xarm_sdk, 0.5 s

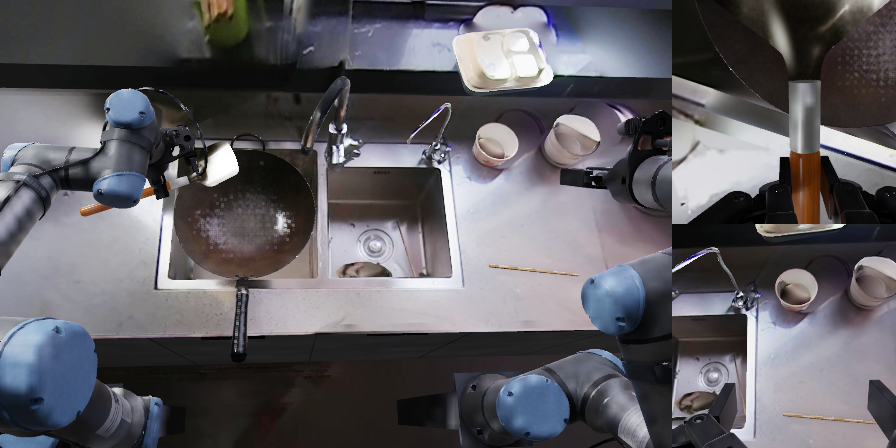R 379 -516 639, 50 0 -87, -1 -100 0, 87. L 495 296 339, -1 6 -100, -93 -36 -1, 21. Camera 0 0 1396, 36 -9 -93, -4 -100 8
right.set_servo_cartesian([378.6, -516.4, 638.5, -179.7, -29.8, -0.8])
right.set_gripper_position(845)
left.set_servo_cartesian([494.6, 296.2, 339.4, -179.3, 3.4, -69.1])
left.set_gripper_position(199)

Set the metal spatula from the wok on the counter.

left.set_servo_cartesian([506.5, 545.1, 259.7, -179.5, 0.5, -9.2])
left.set_gripper_position(0)
